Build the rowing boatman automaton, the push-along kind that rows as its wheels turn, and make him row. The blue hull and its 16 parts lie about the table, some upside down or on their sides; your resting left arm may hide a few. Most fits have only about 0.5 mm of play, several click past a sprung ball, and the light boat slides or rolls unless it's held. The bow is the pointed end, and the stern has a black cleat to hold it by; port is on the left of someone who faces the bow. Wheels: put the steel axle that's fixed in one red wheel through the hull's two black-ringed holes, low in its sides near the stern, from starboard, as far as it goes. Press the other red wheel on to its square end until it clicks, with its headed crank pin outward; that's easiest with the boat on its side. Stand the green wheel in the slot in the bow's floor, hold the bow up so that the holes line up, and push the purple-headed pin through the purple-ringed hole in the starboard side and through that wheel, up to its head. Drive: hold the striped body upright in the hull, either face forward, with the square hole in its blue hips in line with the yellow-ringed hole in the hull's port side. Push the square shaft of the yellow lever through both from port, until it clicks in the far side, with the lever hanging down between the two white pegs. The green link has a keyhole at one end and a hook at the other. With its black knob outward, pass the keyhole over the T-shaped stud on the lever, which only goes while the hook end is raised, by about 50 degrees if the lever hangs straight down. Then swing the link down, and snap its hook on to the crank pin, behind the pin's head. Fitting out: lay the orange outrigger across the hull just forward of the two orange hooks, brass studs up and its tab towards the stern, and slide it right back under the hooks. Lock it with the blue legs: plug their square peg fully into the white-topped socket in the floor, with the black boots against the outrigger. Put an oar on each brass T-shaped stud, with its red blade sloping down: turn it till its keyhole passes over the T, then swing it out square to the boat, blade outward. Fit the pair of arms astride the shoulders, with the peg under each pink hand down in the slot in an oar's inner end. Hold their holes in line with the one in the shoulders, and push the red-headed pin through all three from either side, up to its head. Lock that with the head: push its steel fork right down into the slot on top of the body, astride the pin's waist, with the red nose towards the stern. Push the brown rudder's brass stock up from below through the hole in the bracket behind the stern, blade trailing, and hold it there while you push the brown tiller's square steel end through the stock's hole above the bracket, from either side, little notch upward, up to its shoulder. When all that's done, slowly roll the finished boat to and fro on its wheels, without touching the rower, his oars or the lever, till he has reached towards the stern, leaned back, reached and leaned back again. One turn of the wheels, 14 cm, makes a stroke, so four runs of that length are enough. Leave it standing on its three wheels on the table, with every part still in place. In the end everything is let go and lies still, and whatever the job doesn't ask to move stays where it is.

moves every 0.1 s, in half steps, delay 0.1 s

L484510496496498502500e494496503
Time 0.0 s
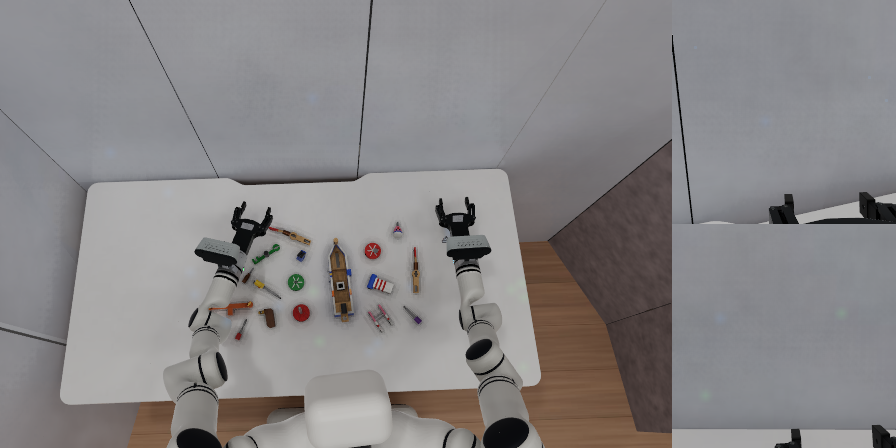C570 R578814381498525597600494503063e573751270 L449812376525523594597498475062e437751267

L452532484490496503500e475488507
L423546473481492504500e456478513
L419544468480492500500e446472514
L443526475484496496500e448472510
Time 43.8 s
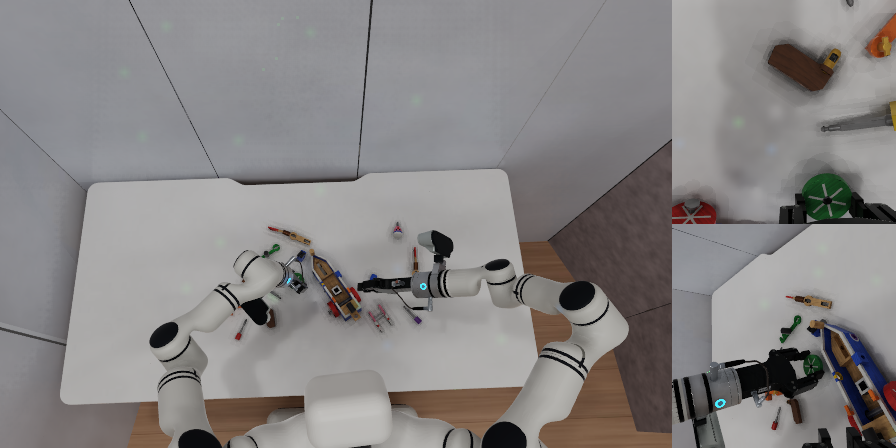C570 R514797318421561508562579502018e600703287 L476830332522596518433501574043e426739276

R492508501 L571432478506520452490
R498502502 L583424476509522443490
L584426472509522441490
L580430473509520443490
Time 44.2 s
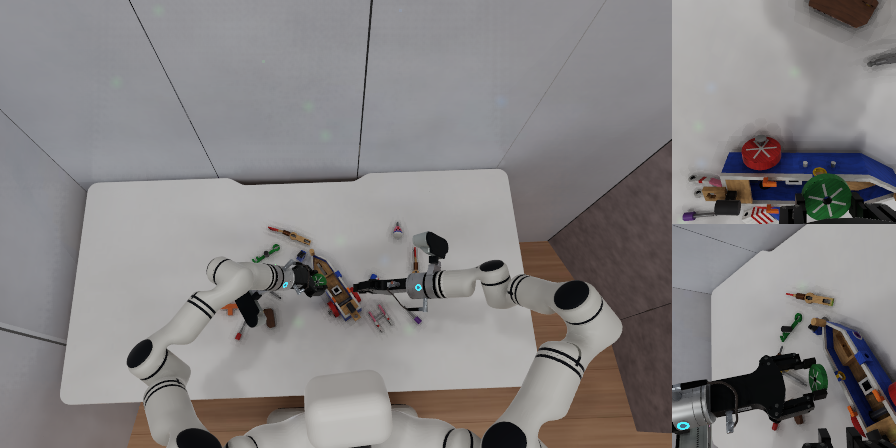C570 R513798318421561508562579502018e599705288 L492815327557580516452517586043e418741269

L561450481505510458490
L540468485501504474490e504512486
L521484492502504486490e498502496
L506496499
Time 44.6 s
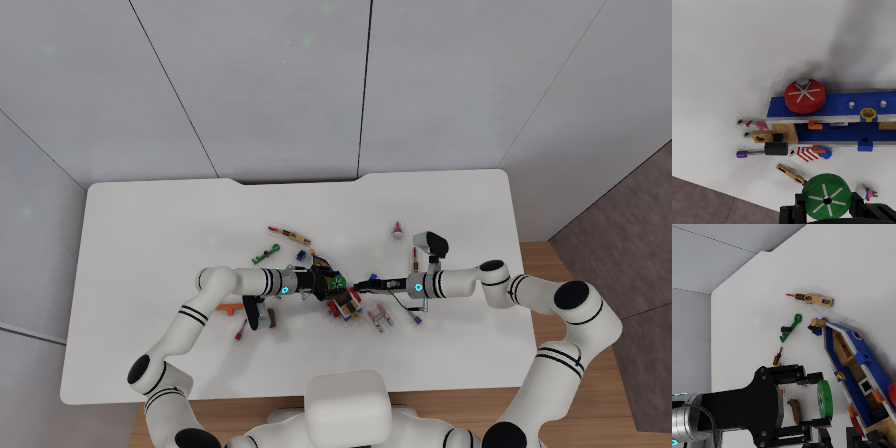C570 R513798318421561508562579502018e599705288 L503806324577562514465524591043e418745264

hold
L502496500
L502496500
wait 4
R498504504
R493506509
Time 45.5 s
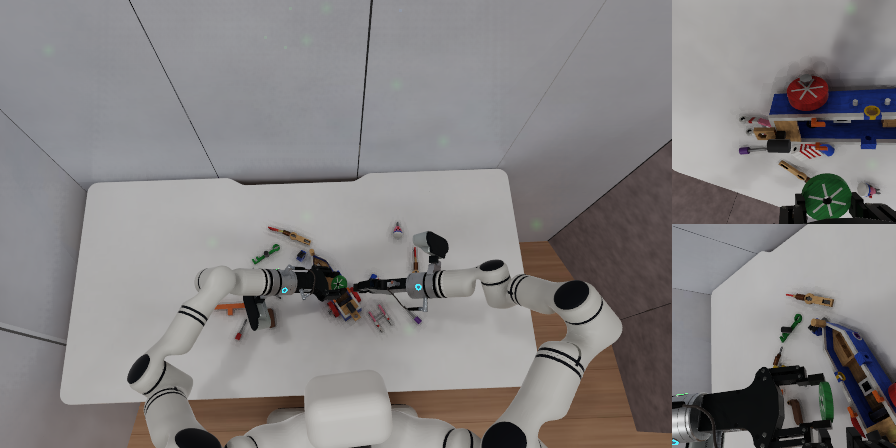C570 R513798318421561508562579502018e598705288 L503806324578561514465524590043e418745264

R484512516
R477516523
R475520521
R472520517
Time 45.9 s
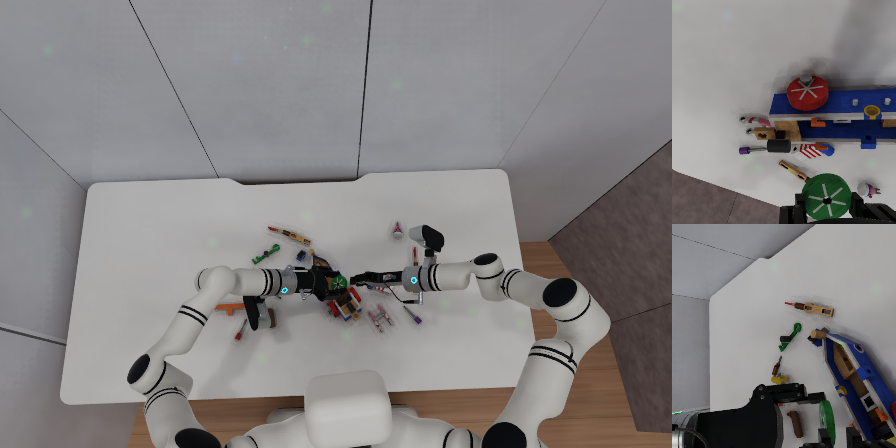C570 R510800323422561509562579502018e595708290 L503806324578561514465524591043e418745264

R473520507
R474518499
R478516497
R480516500
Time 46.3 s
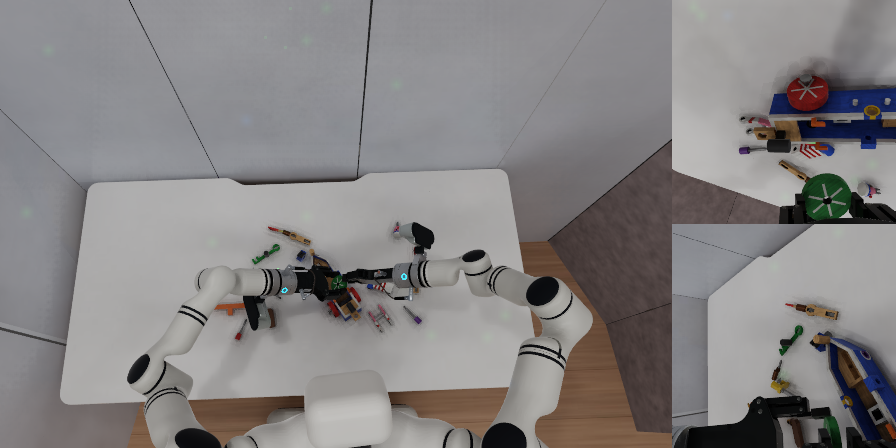C570 R505804325421561508562579502018e590712292 L503806324578561514465524591043e418745264

R484512498
R488508497
R494504497
hold
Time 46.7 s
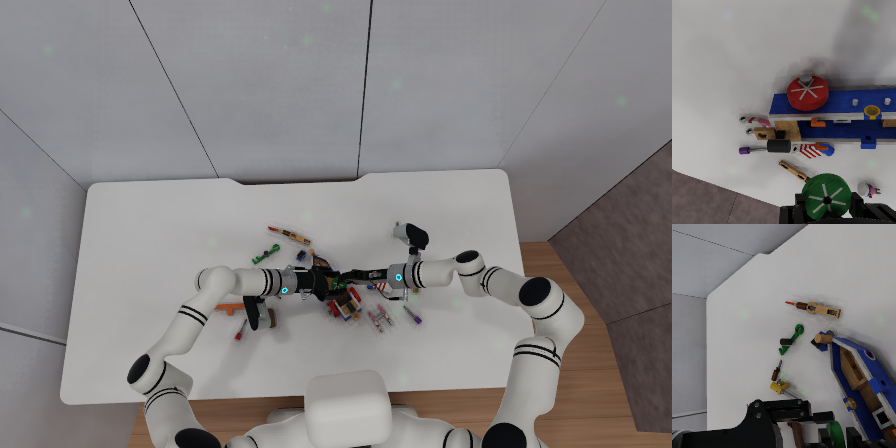C570 R503806325421561508562579502018e588714292 L503806324578561514465524591043e418745264

hold
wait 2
R498500498500500500482
R500500500500500500482
R500500500500500500493
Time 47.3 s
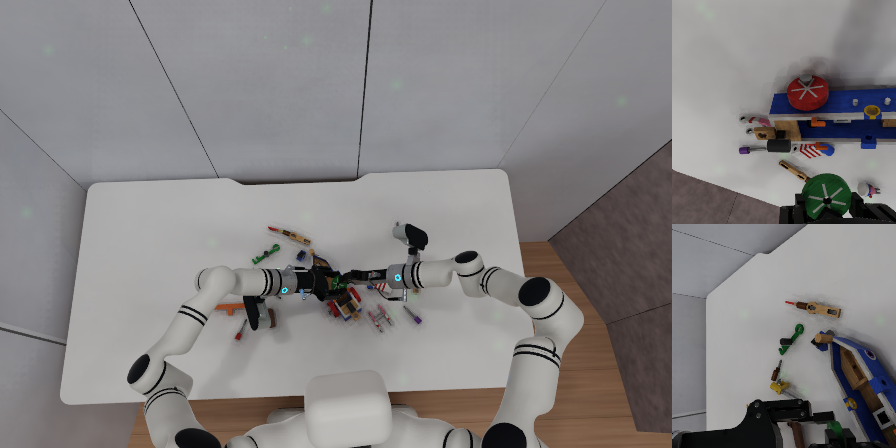C570 R503806325421561508562579502008e588714292 L503806324578561514465524591043e418745264

R500500500500500500493
R500500500500500500493
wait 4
L500500500500500500514
L500500500500500500509
L500500500500500500506
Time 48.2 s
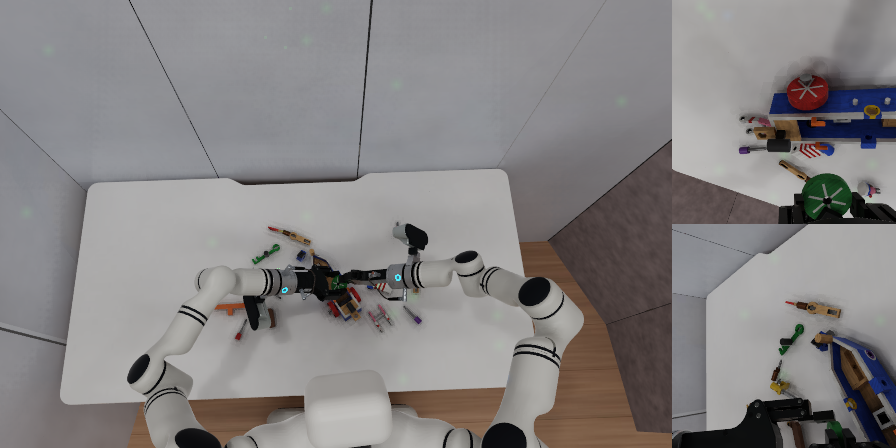C570 R503806325421561508562579502008e588714292 L503806324578561514465524591048e418745264

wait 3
L496498500
L492494499
L482486496
L474480495
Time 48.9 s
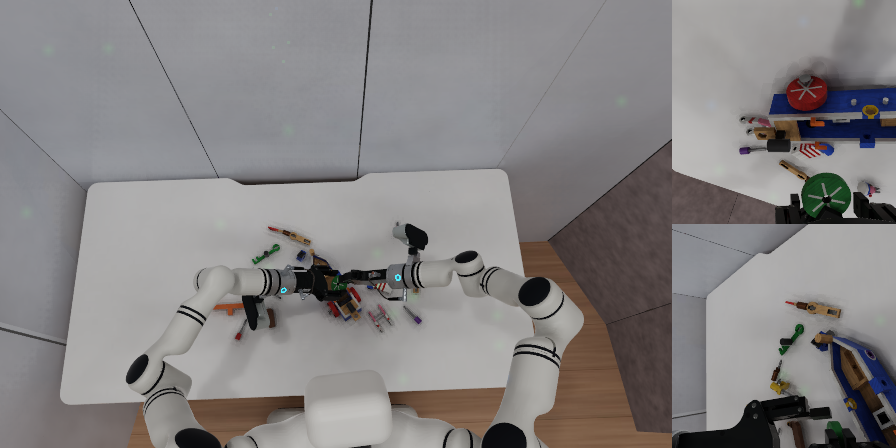C570 R503806325421561508562579502008e588714292 L502804323578561513466524591051e416744264

L468480498498496502500
L466482502494492501500
R498502504507502495493 L458498517481472506500
R495504505515506492493 L450514532469452510500
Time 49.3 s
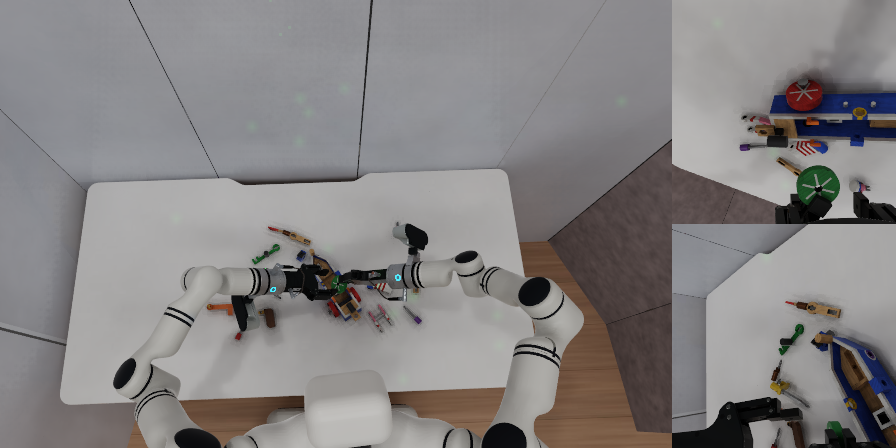C570 R503806325422562509562578503008e589714292 L496801324577563515459528587051e413742263

R495506509526510487493 L446526546463436510500
R499512512531512480493 L443534556459424509500
R499516510533514474493 L443536558463420506500e486476512
R497518512536514472493 L444532560468418502500e494480517
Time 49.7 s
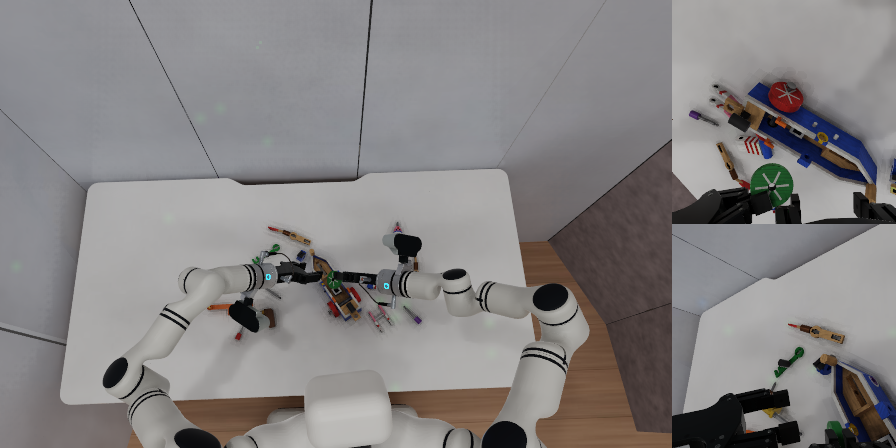C570 R500806329430566528571569515008e593717288 L485808333561574530422547542051e410739263

R490524503532512470493 L445530558474420499500
R483524504530510467493 L449530554478424497500
R473516509530504467493 L470524535486446496500
R471516511526500465493 L483514522492466497500
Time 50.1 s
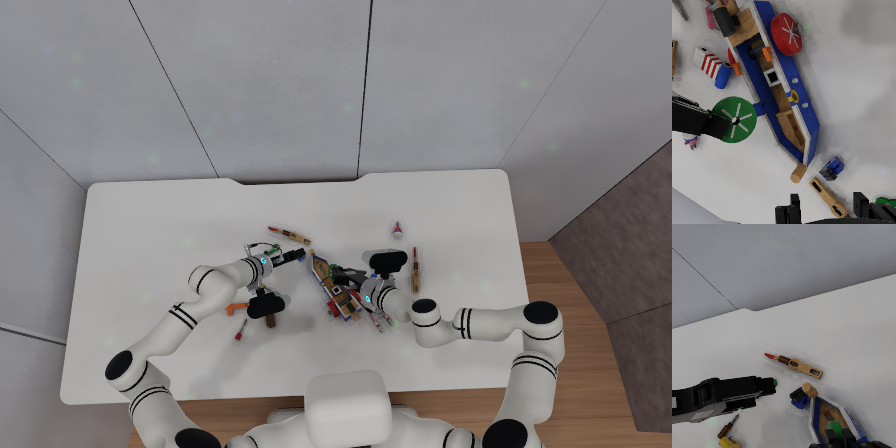C570 R499810333450570551587544523008e589729285 L473814345540580544416551482051e411738265

R466514516519492462493 L495508509496484498500
R463512520511484461493 L500504502
R463508524502476464493
R465508524494470467493
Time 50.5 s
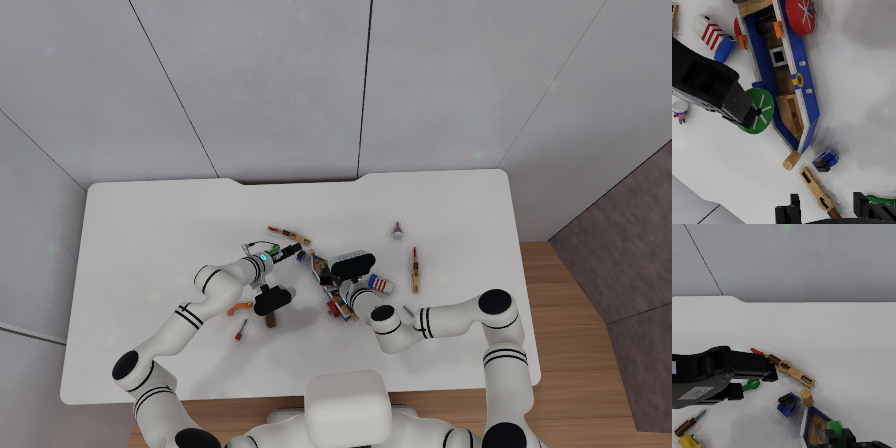C570 R495814337467576555593516534008e571728291 L471815347536581546419551472051e413740265

R471508527491468473493
R475506527490470479493
R481510520493482487493
R484512512497492496493
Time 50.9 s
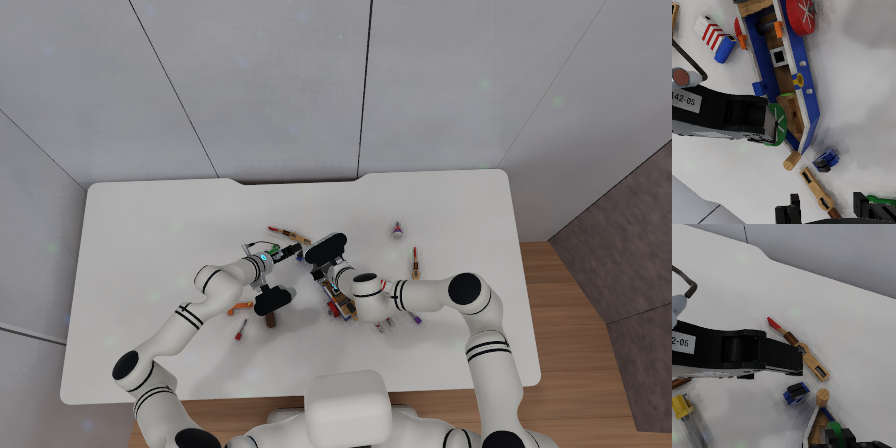C570 R490817342472586543584500554008e557717295 L472815347536581546419552472051e413740265

R494522499
R498522498
R500518496
R502514496
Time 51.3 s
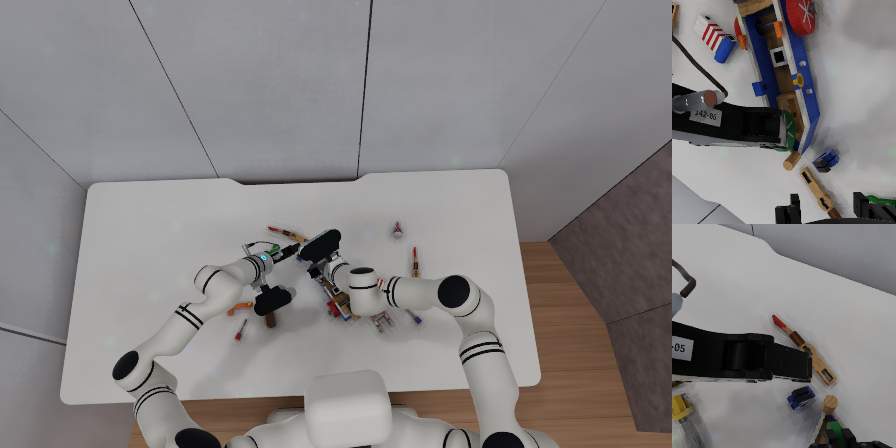C570 R489821342472587541583500556008e554718295 L471815347536581546419552472051e413740265

R500508500
R500504500
hold
hold
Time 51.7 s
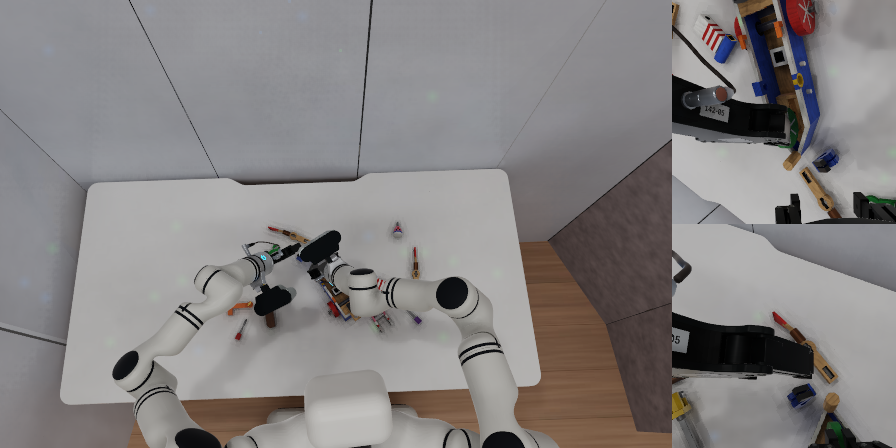C570 R489822341472587541583500556008e554719294 L471815347536581546419552472051e413740265

hold
R502502498500500498493
R504502498501500494493
R502504498
R500504500
R500506500
R500506500
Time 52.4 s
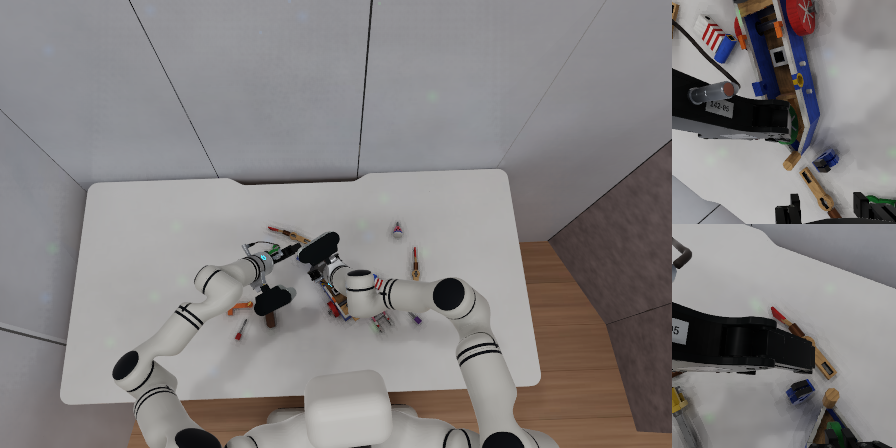C570 R489823341474587542583498556008e552719294 L471815347536581546419552472051e413740265

R500506498
R502506500
R502510500
R500500500
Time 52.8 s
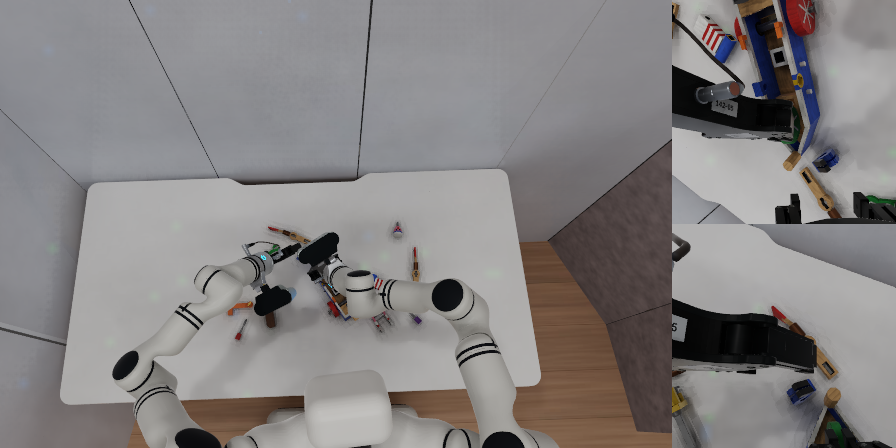C570 R489824342474587542583498556008e552720294 L471815347536581546419552472051e413740265

R500500500
hold
R502500500
R502498498
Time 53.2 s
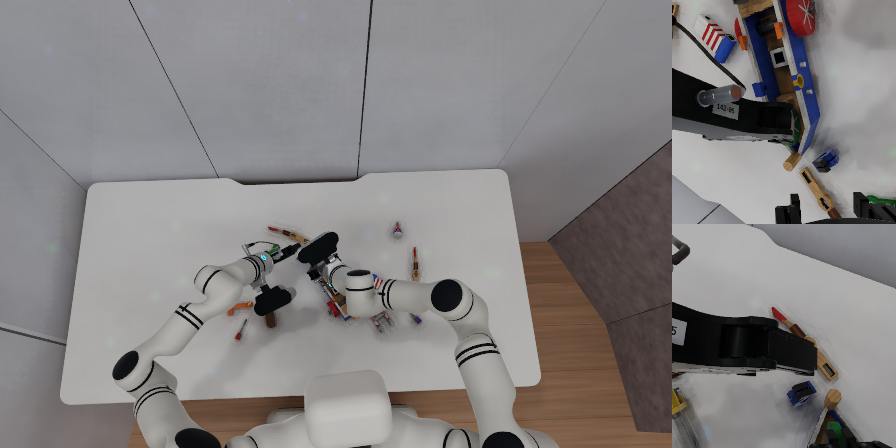C570 R489824342474587542583498556008e552720294 L471815347536581546419552472051e413740265

R502496498
hold
hold
R502498502
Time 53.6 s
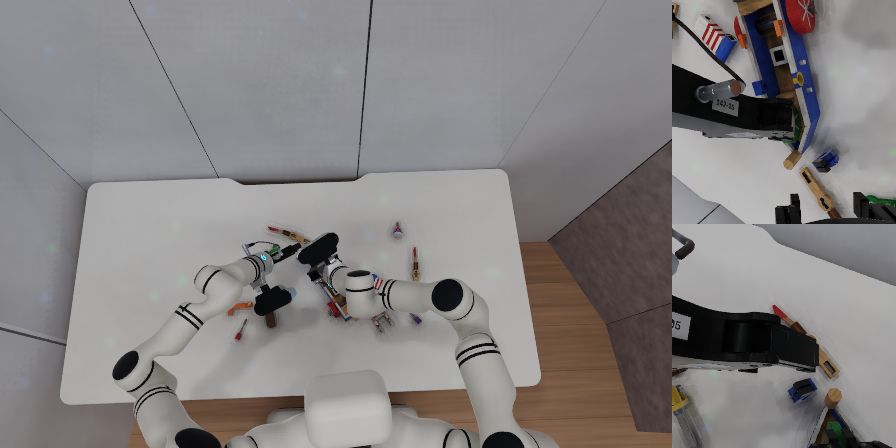C570 R489824341474587541583498556008e552719294 L471815347536581546419552472051e413740265

R502498502
R500494504
R500490504
R500494502
hold
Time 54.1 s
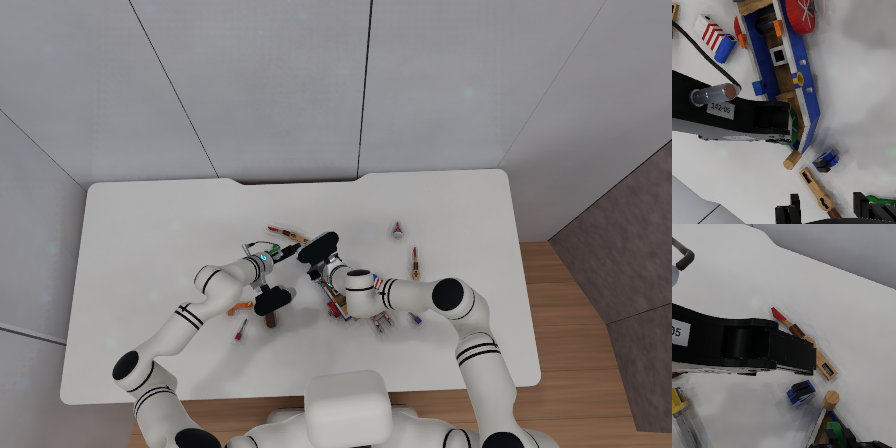C570 R489823341474587542583498556008e552719294 L471815347536581546419552472051e413740265

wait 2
R502500500
R504500500502500500493
R502502500
R502506498
R502508498
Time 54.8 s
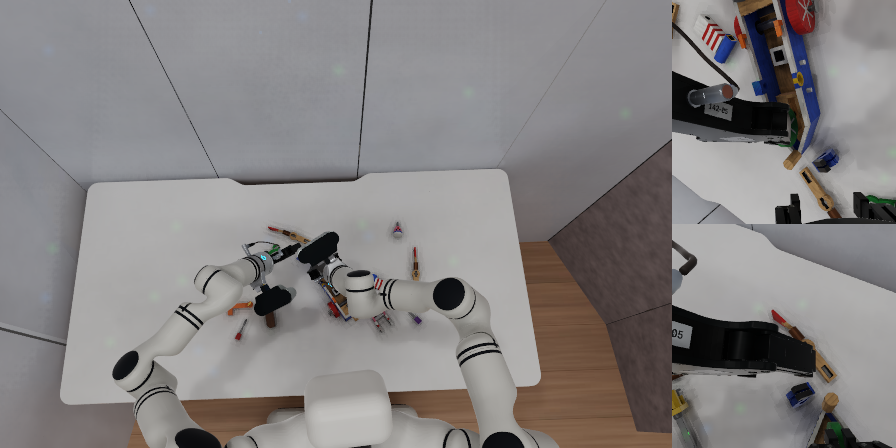C570 R489822342474587542583498556008e553719294 L471815347536581546419552472051e413740265

R502510498
R500512498
R500516496
R500516496
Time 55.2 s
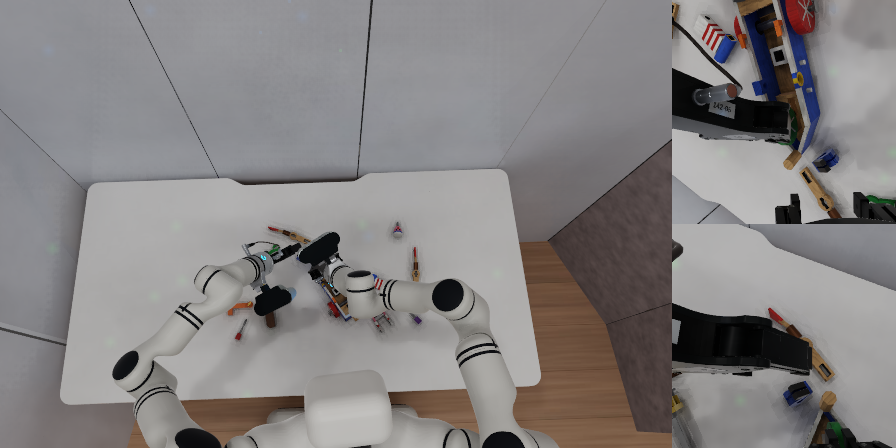C570 R490824342474587543583497555008e552720294 L471815347536581546419552472051e413740265

R500500500
R500500500500500500493
R500500500
hold
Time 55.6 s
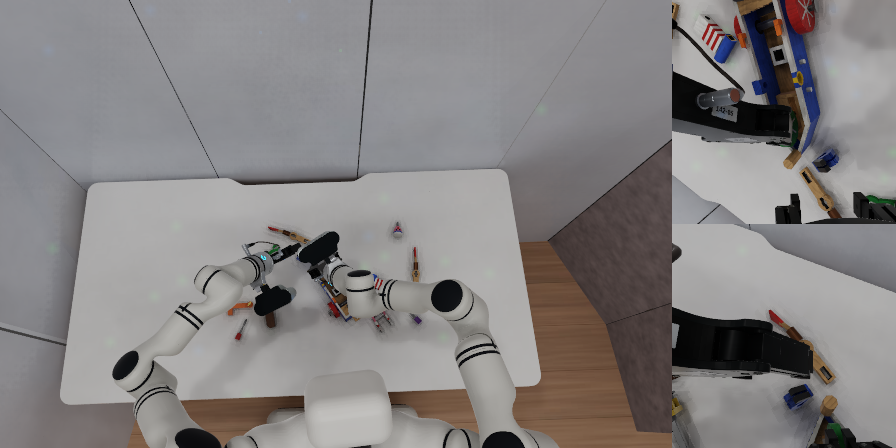C570 R489824343474586543583498556008e552720294 L471815347536581546419552472051e413740265

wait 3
R500498500
R500494500
R500494500
R500496502
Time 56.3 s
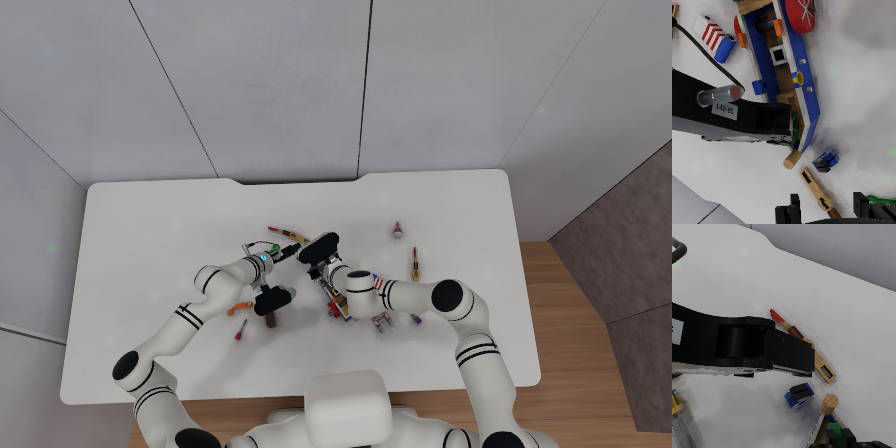C570 R489823342474586543583497556008e552720294 L471815347536581546419552472051e413740265

hold
hold
R500498498
R501500494502500502493
R501502492
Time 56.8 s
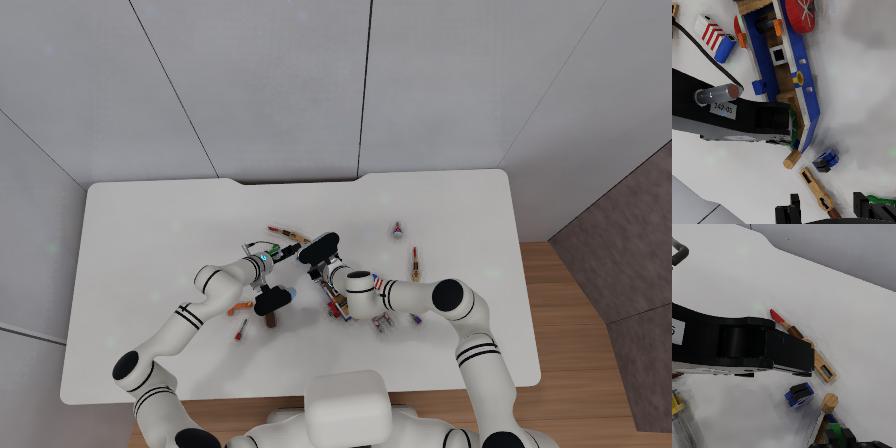C570 R489823342473586543583498556008e552720294 L471815347536581546419552472051e413740265

R503504490502498500493
R504504497
R504506498
R504510500
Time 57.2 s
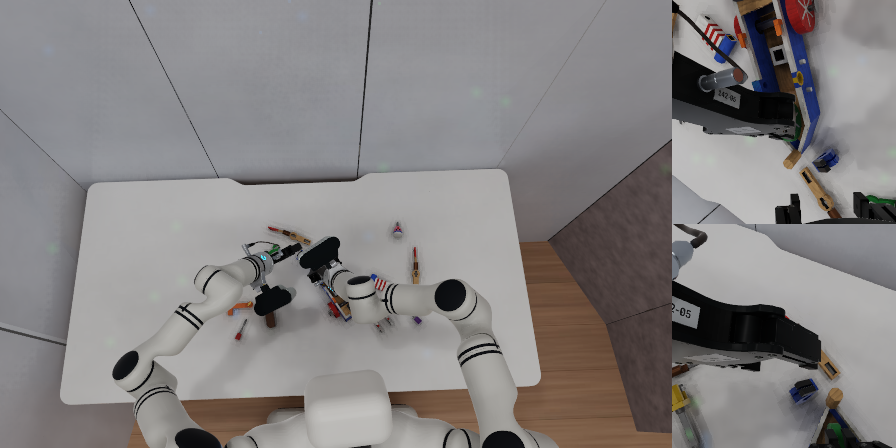C570 R489824340472586544583498556008e554720294 L471815347536581546419552472051e413740265

R504516500
R500500500
R500500500500500500493
R500500500
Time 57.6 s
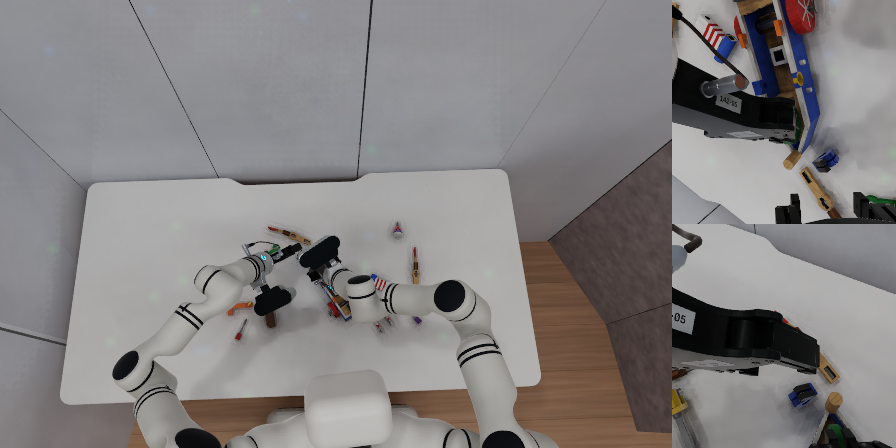C570 R489824341472585545583497556008e553721294 L471815347536581546419552472051e413740265

hold
hold
hold
R500496500
R500494502
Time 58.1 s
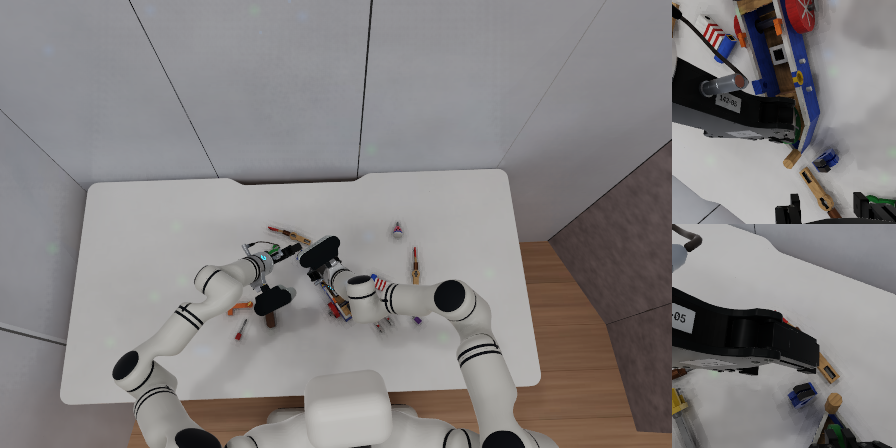C570 R489824341472585545582498557008e553721294 L471815347536581546419552472051e413740265

R502494502
R502496502
hold
hold
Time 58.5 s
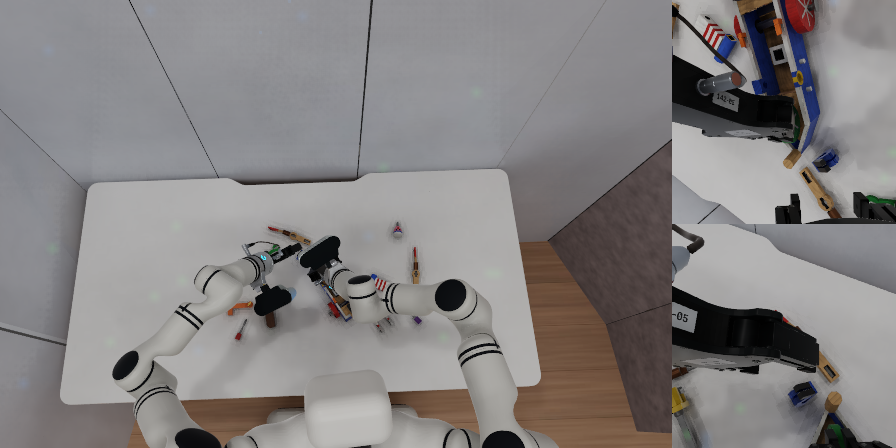C570 R489823341472585544582498557008e554721294 L471815347536581546419552472051e413740265

hold
R502500502
R502500500502500502493
R504502498
R507504495500498502493
R504504497
R504506500
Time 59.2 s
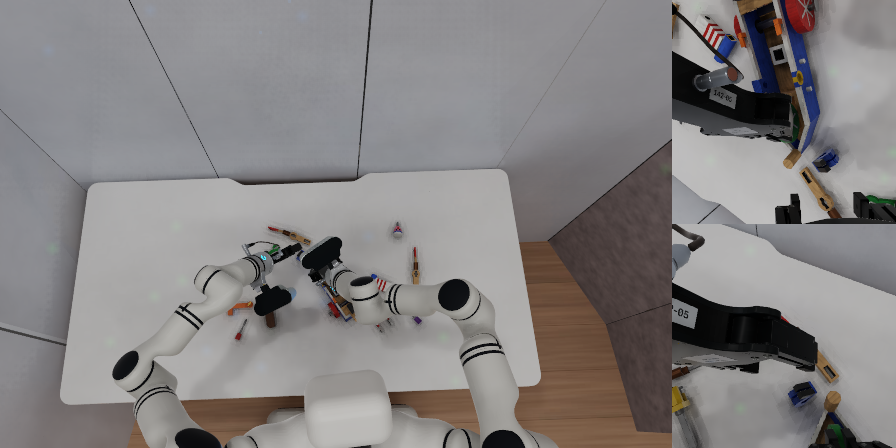C570 R489823341471584545582498557008e555721294 L471815347536581546419552472051e413740265

R502512498
R502516498
R501516494
R500500500
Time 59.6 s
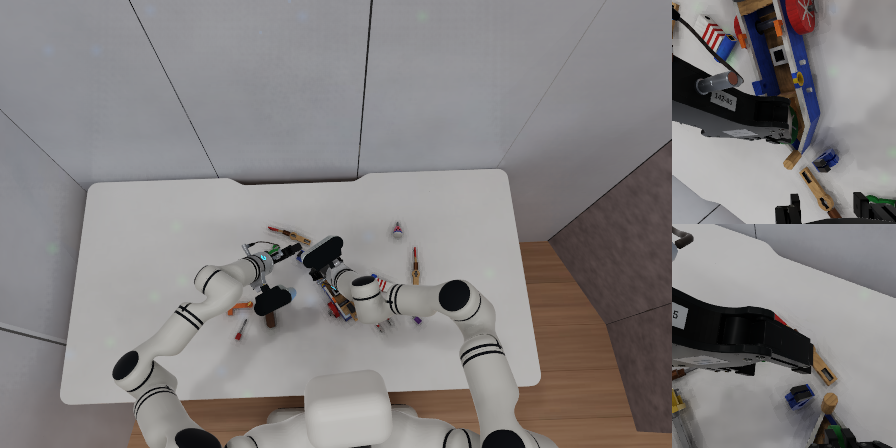C570 R489824342470584546582498557008e556722294 L471815347536581546419552472051e413740265

R500500500500500500493
R500500500
hold
hold
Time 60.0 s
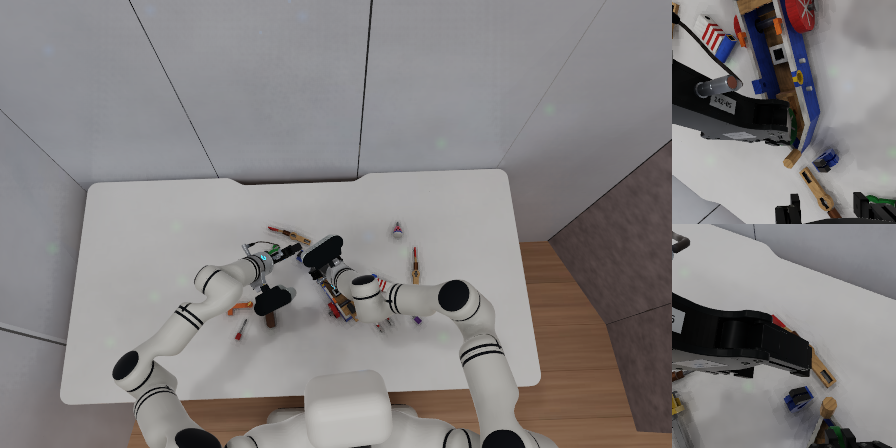C570 R489824343470584546582498557008e555722294 L471815347536581546419552472051e413740265

hold
hold
R500498498
R500494500
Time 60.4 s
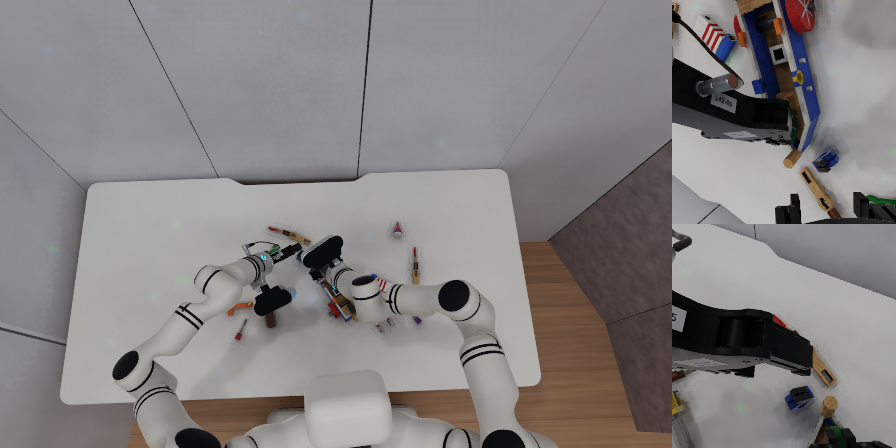C570 R489824342470584546582498557008e555722294 L471815347536581546419552472051e413740265

R500494502
R502496504
hold
hold
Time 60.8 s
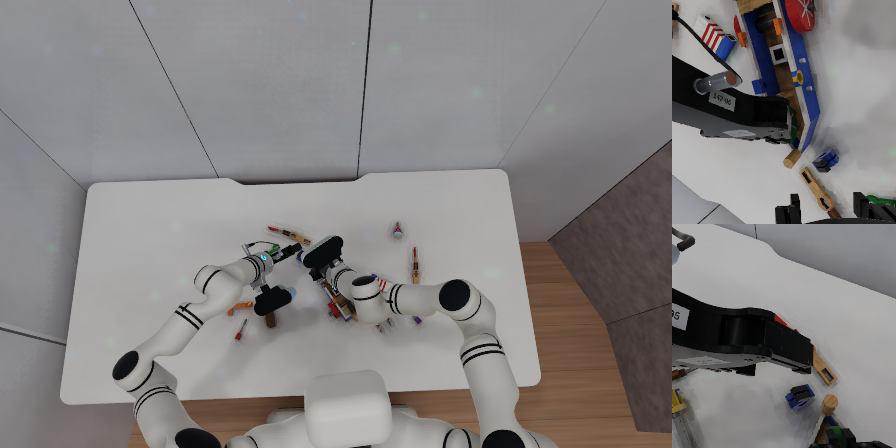C570 R489823342470584546582498557008e556721294 L471815347536581546419552472051e413740265

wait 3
R500500498
R501500494
R501502494
R503502494
R503504492498502500493
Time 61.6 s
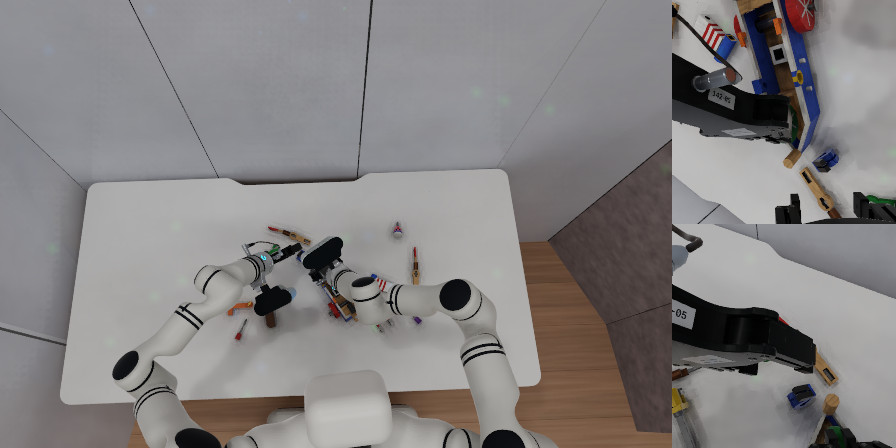C570 R489823341470584546582498558008e556721294 L471815347536581546419552472051e413740265

R503504492
R503504494
R500506496
R500512498
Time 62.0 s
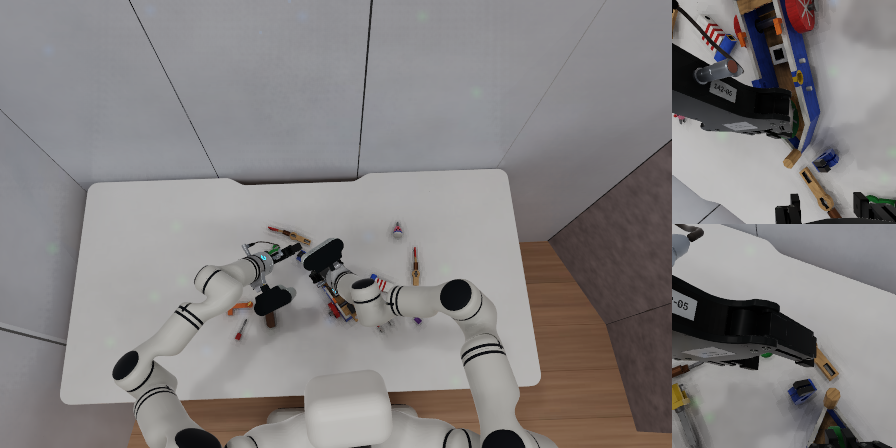C570 R490824340470584545582498557008e556722294 L471815347536581546419552472051e413740265

R500516498
R500516496
R500516496
R500518496
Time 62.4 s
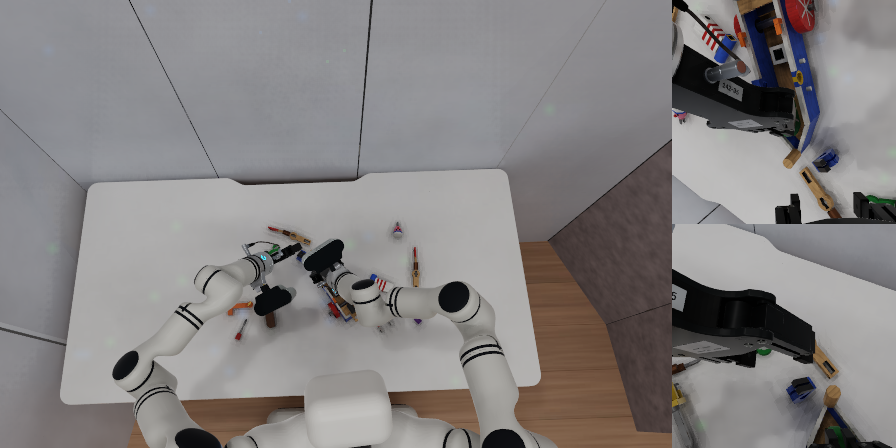C570 R490826341470584546582498557008e556723293 L471815347536581546419552472051e413740265

R501516494
R500512496
R500510496
R500508496
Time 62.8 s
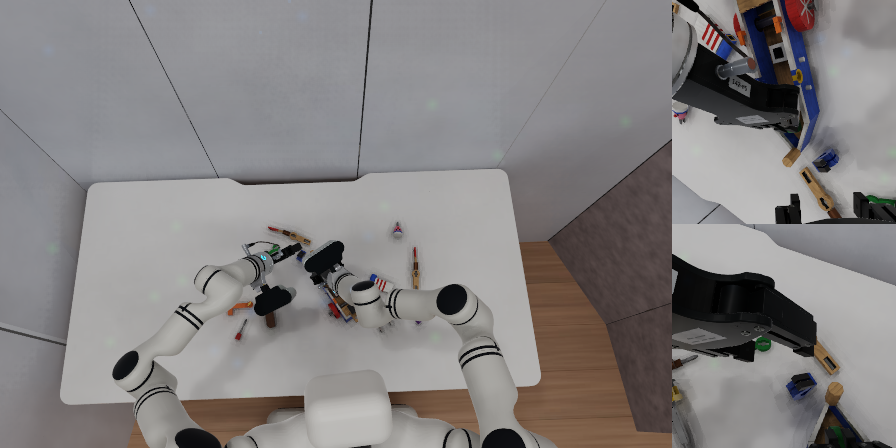C570 R490828341470584546582498556008e555725292 L471815347536581546419552472051e413740265

R498508496
R498506496
R500504496
R500504498
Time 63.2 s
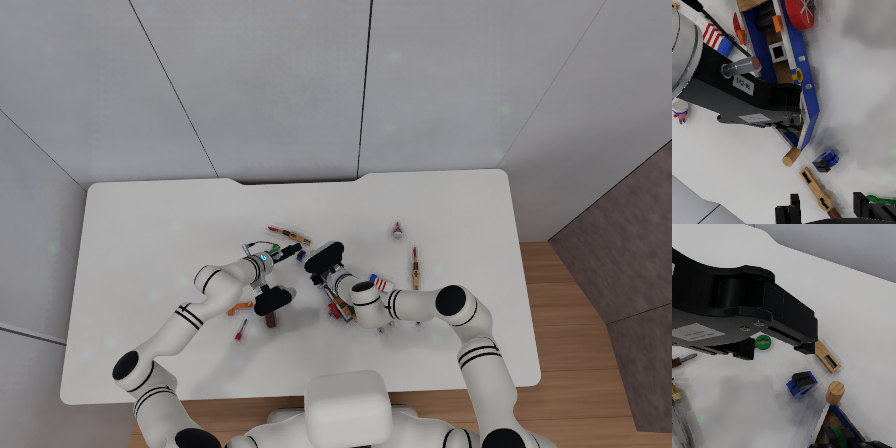C570 R490829340470584546582498557008e555725292 L471815347536581546419552472051e413740265

hold
hold
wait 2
R500502498498498500514 L500500500500500500478
R500502498498498500506 L500500500500500500478
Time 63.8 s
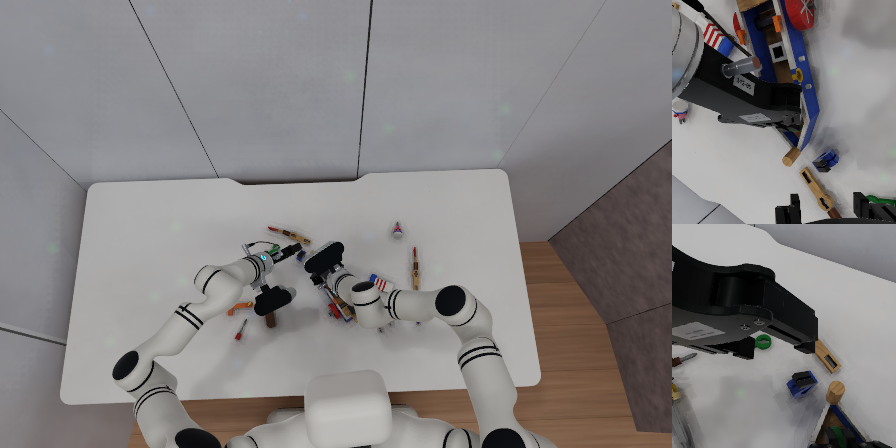C570 R490829340470584545582498557009e555725292 L471815347536581546419552472047e413740265

L500500500500500500486
R500496502
hold
hold
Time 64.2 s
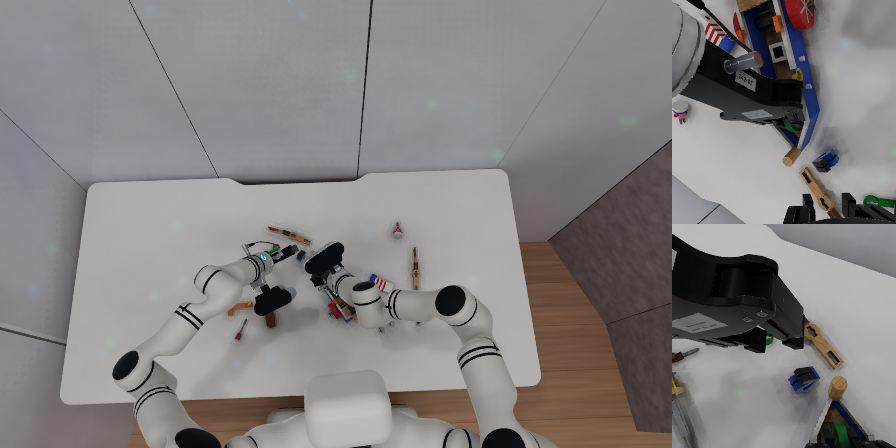C570 R490829340470584544582499557014e555725292 L471815347536581546419552472030e413740265

hold
R500496500
R502492496
R507482491
R509474489
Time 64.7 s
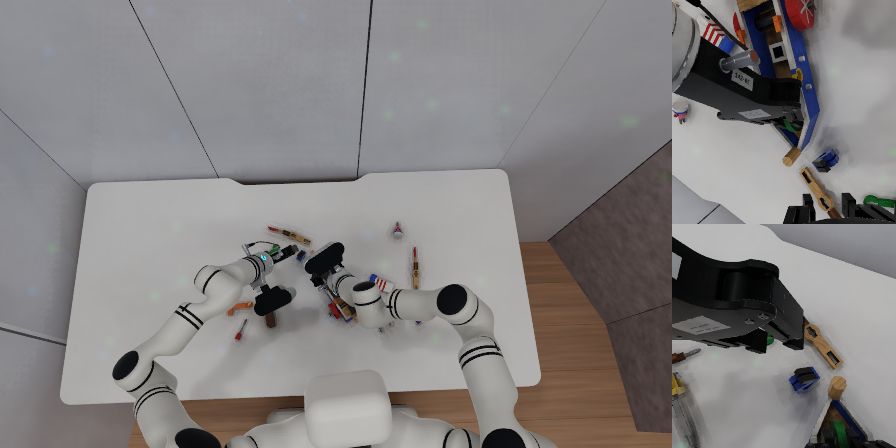C570 R490828339470584544582499558014e556724293 L471815347536581546419552472030e413740265

R516470488500502498500
R518468486
R539468474492500485500
R565470465483500472500
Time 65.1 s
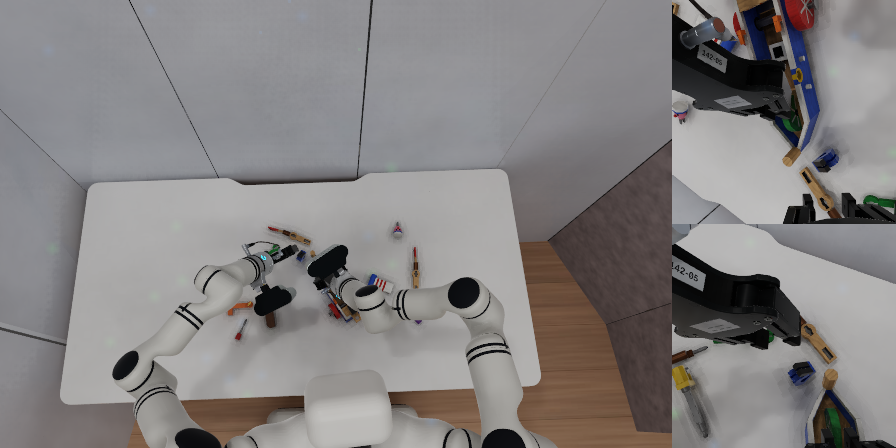C570 R494823334473586543582498557014e559719295 L471815347536581546419552472030e413740265

R587468460476502461500 L502498500500502504500
R602472452471504456500 L504498500499504506500
R609478449472504462500 L520492504498518520500
R609484449475504471500 L530488506494532534500
